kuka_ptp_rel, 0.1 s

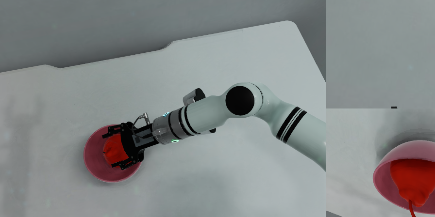R joints 40 110 -116 -63 84 50 90, 360 66 130, 13 76 -64, -94 -11 -31, 60. L joints -14 -119 78 31 11 62 -33, 508 302 259, 96 -15 22, -19 -97 17, 62. Camera 116 13 811, 42 -10 -90, -24 -97 0

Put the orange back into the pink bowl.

R: PTP_REL {A1 -0.58, A2 -2.52, A3 0.23, A4 -1.18, A5 2.16, A6 1.17, A7 -0.78}
R: GRIP(62.0)
